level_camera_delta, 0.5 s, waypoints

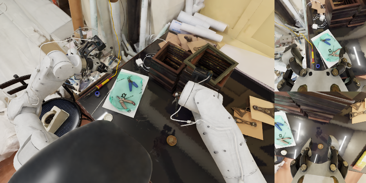R 242 594 285, 27 87 42, 88 -4 -48, 50. L -147 599 502, 64 57 51, 63 -1 -78, 120. Camera 836, 0 87 49, 100 0 0

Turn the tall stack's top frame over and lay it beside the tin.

R595391580519543491492
